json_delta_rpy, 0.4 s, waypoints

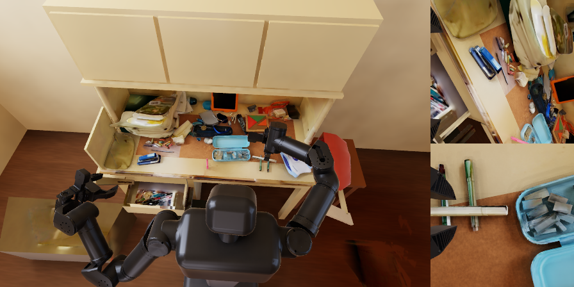R 535 -221 46, 0 -2 -100, 98 -18 0, 33. L 265 541 210, 70 -40 -59, -51 -86 -2, 94. Camera -194 37 1278, 54 3 -84, 6 -100 1

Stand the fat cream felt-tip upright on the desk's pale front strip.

{"right": {"position": {"x": -0.6, "y": 1.5, "z": -21.7}, "rotation": {"roll": 0.3, "pitch": 0.2, "yaw": 0.0}, "grip": 0.36}}
